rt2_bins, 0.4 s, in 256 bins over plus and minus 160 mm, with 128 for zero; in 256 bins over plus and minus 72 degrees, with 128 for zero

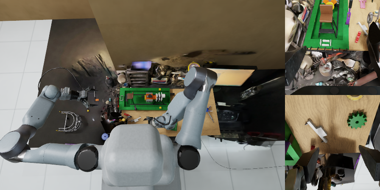R 187 -29 264, 3 51 -86, -100 3 -2, 63. L 369 296 402, 3 -81 -59, -100 -4 0, 101. Camera 60 -28 1460, 29 0 -96, -3 -100 -1

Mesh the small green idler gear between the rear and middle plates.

0 99 134 88 128 129 155 98 128 128 128 128 128 128 0
